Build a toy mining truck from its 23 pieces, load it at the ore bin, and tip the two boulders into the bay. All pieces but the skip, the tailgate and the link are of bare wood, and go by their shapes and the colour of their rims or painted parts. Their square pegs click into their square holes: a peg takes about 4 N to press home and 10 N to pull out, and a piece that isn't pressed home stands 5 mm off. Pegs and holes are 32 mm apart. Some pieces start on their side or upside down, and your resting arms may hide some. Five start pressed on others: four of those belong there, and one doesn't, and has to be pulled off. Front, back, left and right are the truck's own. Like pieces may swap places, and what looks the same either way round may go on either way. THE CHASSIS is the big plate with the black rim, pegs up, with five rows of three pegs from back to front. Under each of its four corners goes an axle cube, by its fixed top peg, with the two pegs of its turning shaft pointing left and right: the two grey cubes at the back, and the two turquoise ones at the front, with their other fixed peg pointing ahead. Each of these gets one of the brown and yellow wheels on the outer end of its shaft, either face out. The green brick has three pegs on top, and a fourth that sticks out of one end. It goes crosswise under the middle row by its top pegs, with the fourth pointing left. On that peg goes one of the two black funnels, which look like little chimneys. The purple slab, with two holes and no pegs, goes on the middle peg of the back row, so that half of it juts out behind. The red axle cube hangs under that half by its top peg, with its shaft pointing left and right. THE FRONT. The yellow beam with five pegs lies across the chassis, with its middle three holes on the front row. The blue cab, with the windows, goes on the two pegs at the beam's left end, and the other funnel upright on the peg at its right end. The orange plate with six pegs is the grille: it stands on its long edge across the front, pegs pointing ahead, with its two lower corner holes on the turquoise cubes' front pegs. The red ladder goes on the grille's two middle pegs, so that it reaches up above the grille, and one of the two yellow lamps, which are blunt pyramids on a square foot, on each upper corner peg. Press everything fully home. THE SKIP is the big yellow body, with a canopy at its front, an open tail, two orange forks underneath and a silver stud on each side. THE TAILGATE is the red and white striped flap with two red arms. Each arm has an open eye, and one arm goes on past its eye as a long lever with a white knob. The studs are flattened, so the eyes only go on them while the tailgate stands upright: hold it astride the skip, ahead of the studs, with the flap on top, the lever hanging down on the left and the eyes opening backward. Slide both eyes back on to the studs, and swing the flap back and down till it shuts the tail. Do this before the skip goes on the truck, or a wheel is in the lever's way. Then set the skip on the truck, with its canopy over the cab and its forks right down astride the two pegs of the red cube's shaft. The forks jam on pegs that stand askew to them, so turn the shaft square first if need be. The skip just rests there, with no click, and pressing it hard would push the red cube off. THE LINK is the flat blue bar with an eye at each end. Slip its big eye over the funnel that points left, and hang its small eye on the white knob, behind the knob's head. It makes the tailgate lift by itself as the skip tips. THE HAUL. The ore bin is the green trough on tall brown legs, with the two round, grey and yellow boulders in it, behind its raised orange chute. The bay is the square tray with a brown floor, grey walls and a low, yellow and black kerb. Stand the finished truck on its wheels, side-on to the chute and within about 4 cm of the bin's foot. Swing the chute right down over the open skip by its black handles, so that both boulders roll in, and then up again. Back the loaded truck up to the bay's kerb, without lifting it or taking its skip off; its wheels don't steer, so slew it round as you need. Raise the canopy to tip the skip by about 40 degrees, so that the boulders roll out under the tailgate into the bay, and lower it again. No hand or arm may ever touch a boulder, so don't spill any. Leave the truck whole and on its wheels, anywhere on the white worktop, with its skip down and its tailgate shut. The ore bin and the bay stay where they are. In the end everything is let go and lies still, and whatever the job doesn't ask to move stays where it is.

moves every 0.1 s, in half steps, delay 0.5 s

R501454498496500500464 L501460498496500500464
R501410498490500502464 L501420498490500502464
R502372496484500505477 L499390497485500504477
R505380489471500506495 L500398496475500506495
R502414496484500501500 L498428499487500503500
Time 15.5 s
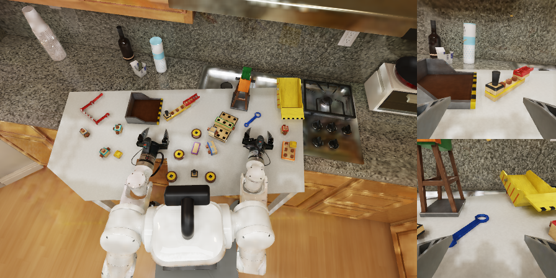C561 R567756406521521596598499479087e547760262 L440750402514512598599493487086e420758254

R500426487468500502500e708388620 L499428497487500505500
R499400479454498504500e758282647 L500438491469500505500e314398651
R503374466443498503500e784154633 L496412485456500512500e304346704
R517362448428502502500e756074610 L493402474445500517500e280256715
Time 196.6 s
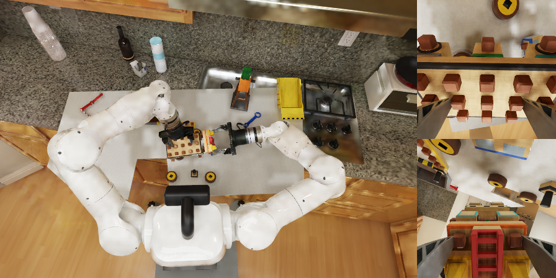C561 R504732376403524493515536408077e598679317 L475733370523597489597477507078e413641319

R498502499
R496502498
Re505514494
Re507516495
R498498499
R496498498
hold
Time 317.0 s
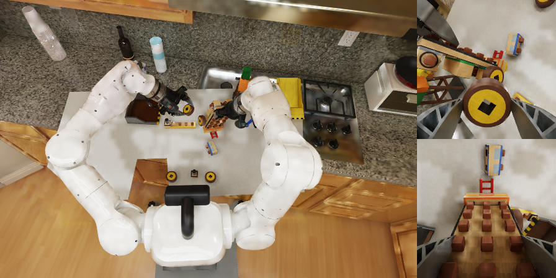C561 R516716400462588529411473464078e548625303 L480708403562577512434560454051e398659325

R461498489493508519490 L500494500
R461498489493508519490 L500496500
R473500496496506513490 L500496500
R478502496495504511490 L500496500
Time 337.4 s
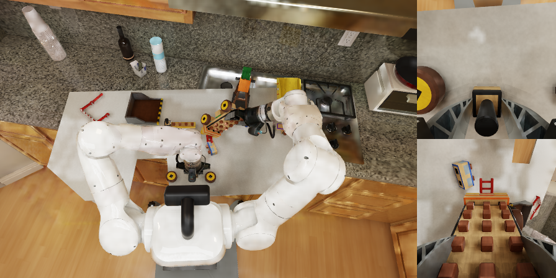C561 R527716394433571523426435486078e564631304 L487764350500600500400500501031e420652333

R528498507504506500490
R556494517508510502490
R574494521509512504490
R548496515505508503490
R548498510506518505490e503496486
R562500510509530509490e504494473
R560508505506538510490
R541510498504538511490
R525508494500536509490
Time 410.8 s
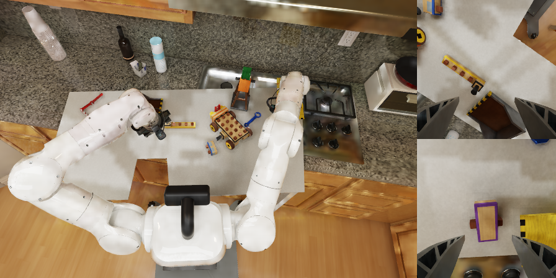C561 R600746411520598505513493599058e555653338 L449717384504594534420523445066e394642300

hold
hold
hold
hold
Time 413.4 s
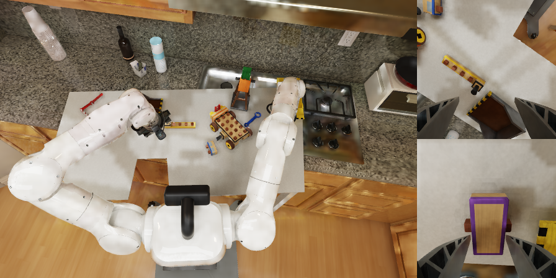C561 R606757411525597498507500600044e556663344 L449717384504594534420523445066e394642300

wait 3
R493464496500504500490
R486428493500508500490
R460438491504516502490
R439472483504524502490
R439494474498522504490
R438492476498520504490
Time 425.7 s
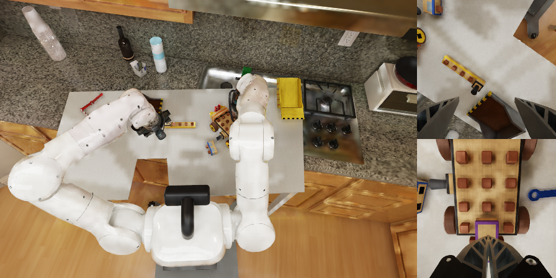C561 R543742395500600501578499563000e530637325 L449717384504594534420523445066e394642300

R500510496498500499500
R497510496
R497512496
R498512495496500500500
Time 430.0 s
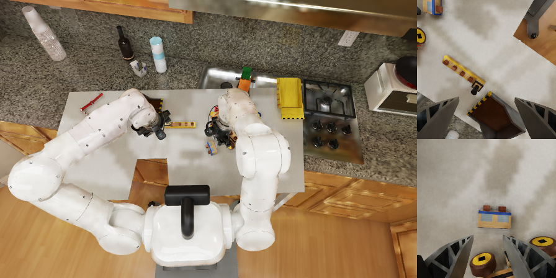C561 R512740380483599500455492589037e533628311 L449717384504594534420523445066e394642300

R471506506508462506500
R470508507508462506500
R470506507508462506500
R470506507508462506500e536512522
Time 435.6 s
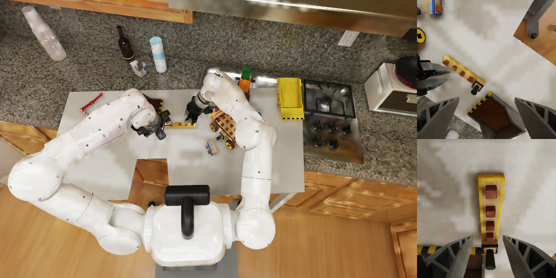C561 R471752418450587499503500400037e540670349 L449717384504594534420523445066e394642300

R488510501e485500499
R488510501e482500500
R496506504
R496502507
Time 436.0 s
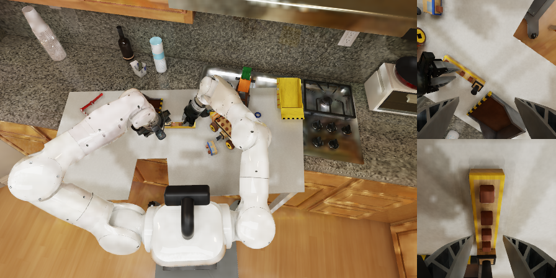C561 R468757417451587497504499400037e537673350 L449717384504594534420523445066e394642300

R494504504
R495504502
hold
R498498504502500501463
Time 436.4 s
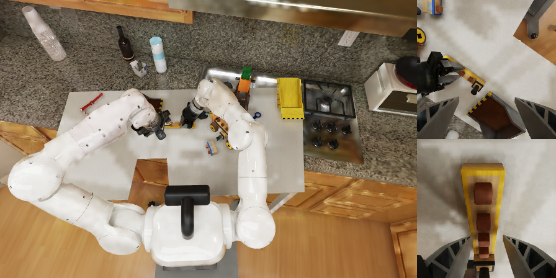C561 R466760416450587497504499400037e535674350 L449717384504594534420523445066e394642300

R499498502502500501463
R499498502500500500477
R498498499500500500488
R499498502500500500488
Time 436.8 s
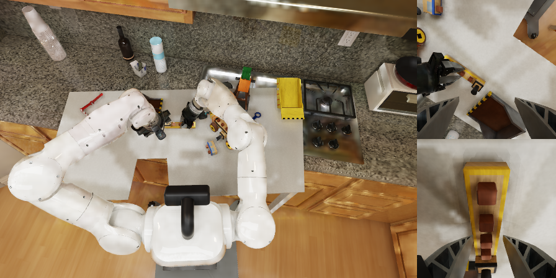C561 R465760416450587497504499400037e535674350 L449717384504594534420523445066e394642300

R500500500500500500488
hold
hold
hold
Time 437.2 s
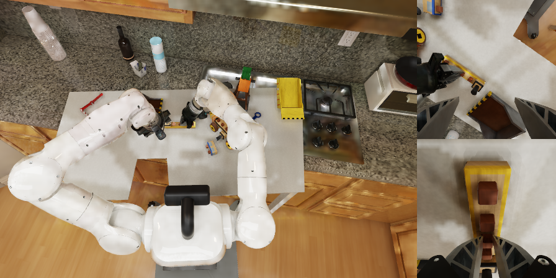C561 R465760417450587498504500400013e535674350 L449717384504594534420523445066e394642300

hold
R516468508499506497490
R532436516500512496490
R545408518506522492490
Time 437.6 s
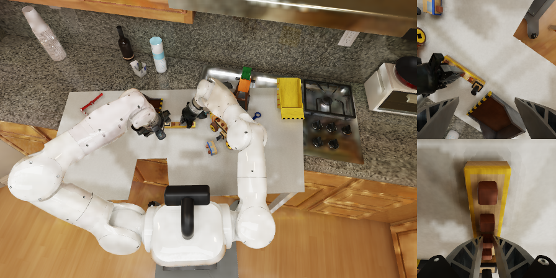C561 R465760417450587498504500400013e535673350 L449717384504594534420523445066e394642300

R548408506510532489490
R536404491512534490490
R526402479512534493490e525392427
R514400476515532496490e517402421
R521404479515534496490
R521412479513536500490
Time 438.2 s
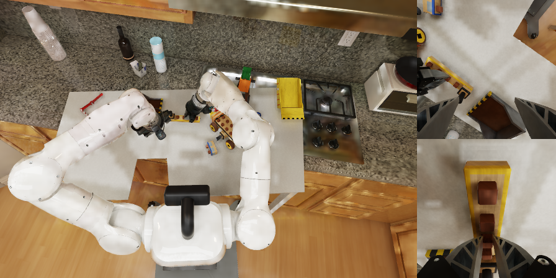C561 R472747420454589506491502400013e539663346 L449717384504594534420523445066e394642300

R515414478514534503490
R515420478512534504490
R516426481511536505490e494456430
R516432486510536507490e483458429
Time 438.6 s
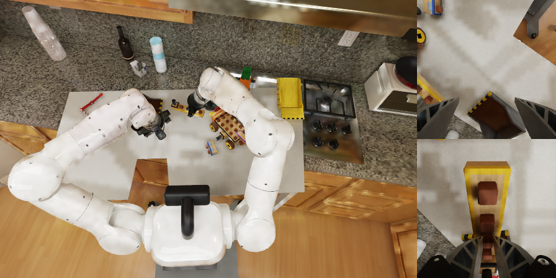C561 R477729418461589524468512406013e545644334 L449717384504594534420523445066e394642300

R523438489510536507490
R527448491507536508490
R524452492505536507490
R525460494505538509490
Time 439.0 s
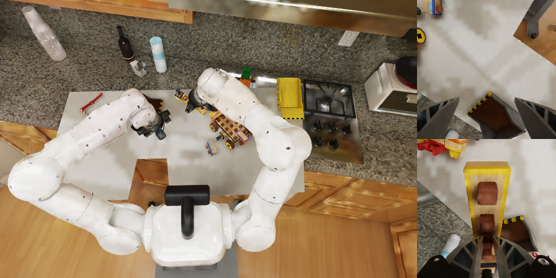C561 R482709415470585543441519421013e549633318 L449717384504594534420523445066e394642300

R526462497504538511490
R530472499502538510490e454486457
R529474501502538510490e451490463
R531480504501538512490
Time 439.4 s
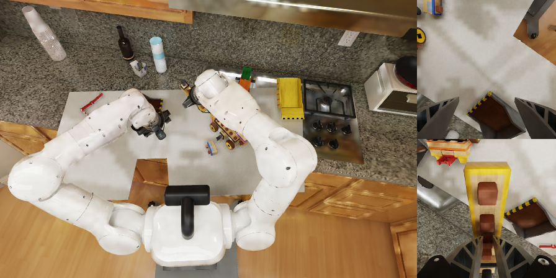C561 R486697413478580555421519441013e546626306 L449717384504594534420523445066e394642300

R532484507499538511490
R531492509497538510490
R531494509497538510490
R533502510498538508490
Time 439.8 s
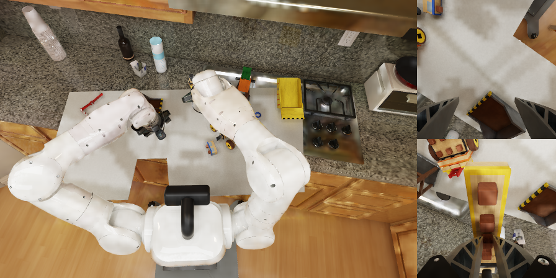C561 R491691411488579560407512465013e538623297 L449717384504594534420523445066e394642300

R534508512496538507490
R534520512494538508490
R535526515495538506490
R537534516493538505490
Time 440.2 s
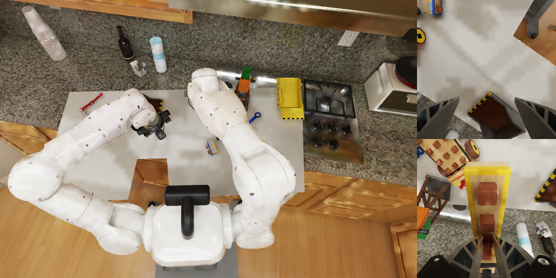C561 R497690412497580560401505489013e531623294 L449717384504594534420523445066e394642300

R537540516493538505490e491516549
R539550517494540504490e497520556
R534558517492538503490
R517538511496522500490
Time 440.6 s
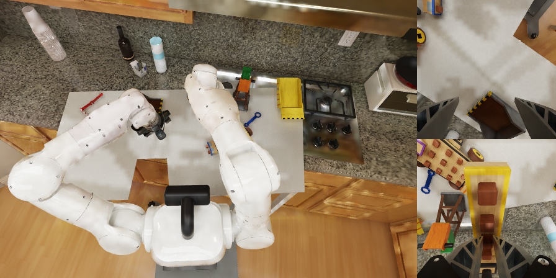C561 R505693414510582556402499520013e523625297 L449717384504594534420523445066e394642300

R519536512498520499490
R524550514498526499490e503522544
R528560511496524500490e508526551
R517560511497520501490
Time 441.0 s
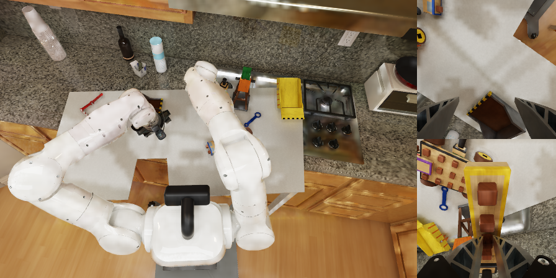C561 R513703416522586546412497547013e520628306 L449717384504594534420523445066e394642300

R517562511500522500490
R520568510499522497490
R514546507498514499490
R506536505500508500490e513514524
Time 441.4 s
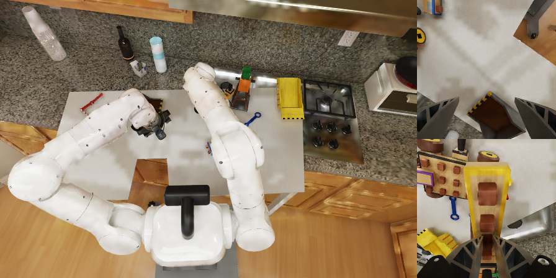C561 R518712418531587540421499562013e518633315 L449717384504594534420523445066e394642300

R504534504503506499490e516512521
R498538499500506500490
R499532497
R500524500502504501490
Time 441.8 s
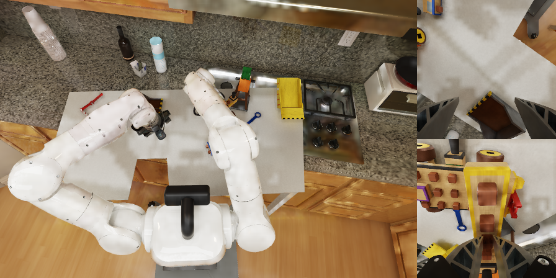C561 R521725420536587534431500572013e517638323 L449717384504594534420523445066e394642300

R499520502
R500520500
R502518501501502498490e513508513
R503516499e517508515
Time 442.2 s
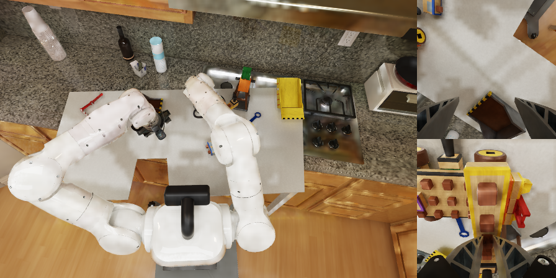C561 R522731420538587532435500576013e519640326 L449717384504594534420523445066e394642300

R499518497500502500490
R498512499
R498506499
hold
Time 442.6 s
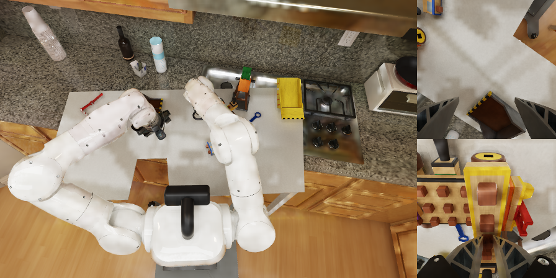C561 R522735421538586533436499577013e519642328 L449717384504594534420523445066e394642300

hold
hold
hold
hold
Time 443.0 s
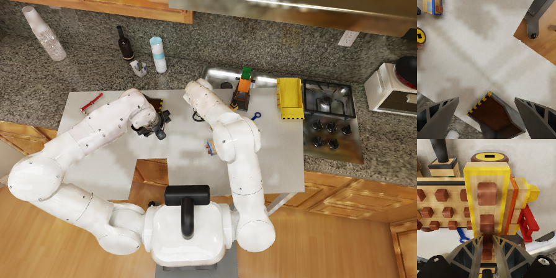C561 R523737420539586532437499578014e521643330 L449717384504594534420523445066e394642300

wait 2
R500506504
R501512507
R503514508
R505510509
R505508509
R504504506e513506511
R503500504e512504508
hold
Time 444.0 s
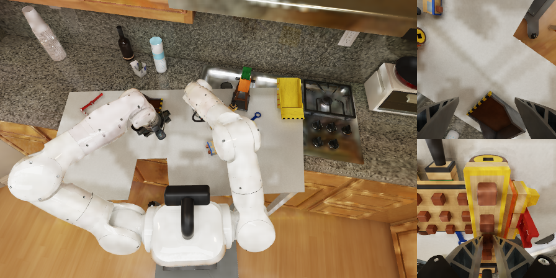C561 R522739421539586532437499578014e520643330 L449717384504594534420523445066e394642300

hold
hold
hold
R502500501499502502490
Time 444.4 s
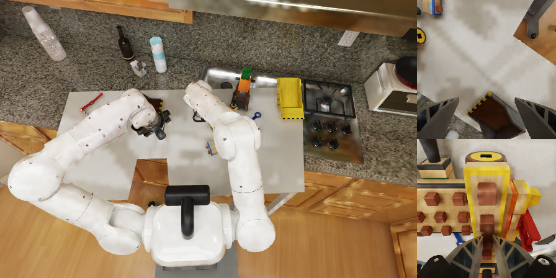C561 R523741422539586533437499577014e521645332 L449717384504594534420523445066e394642300

R502500501
hold
hold
hold
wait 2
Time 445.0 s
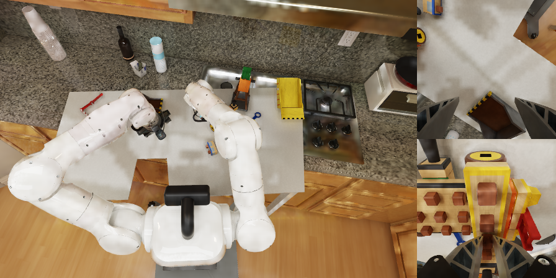C561 R523741422539586533437499578014e522645332 L449717384504594534420523445066e394642300

R503502499
hold
R501504498
R501504498
hold
R500504500
R501504498
Re512500504
Re513502504
R497502501
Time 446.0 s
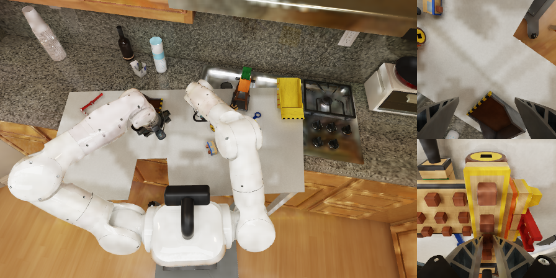C561 R523741422539586532437499578014e522645332 L449717384504594534420523445066e394642300

hold
R498500499
hold
R501500498
R504502497
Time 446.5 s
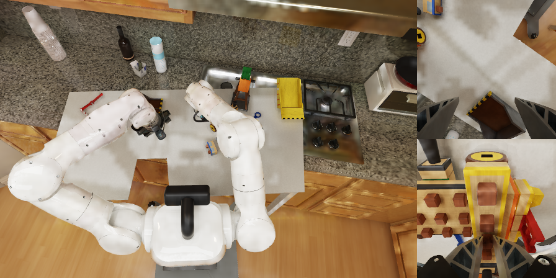C561 R523742422539587532438499578014e524645333 L449717384504594534420523445066e394642300

R502508501
R500510504
R500514504
R500514504
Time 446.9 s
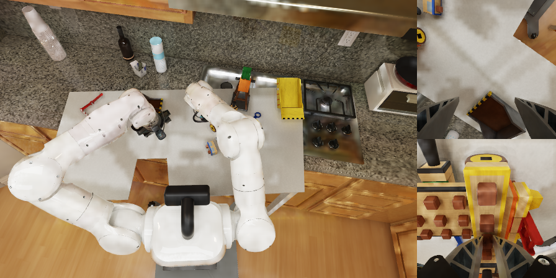C561 R523742422538587532437499578014e523645333 L449717384504594534420523445066e394642300

R501520498
R498520495497500501490
R500522491
R499526488493500501490
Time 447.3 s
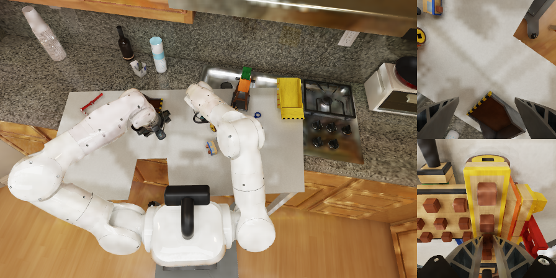C561 R523743421538587532438499578014e524646333 L449717384504594534420523445066e394642300

R499530484493500501490
R500532482493498501490
R499526484494498499490
R500526482494500499490
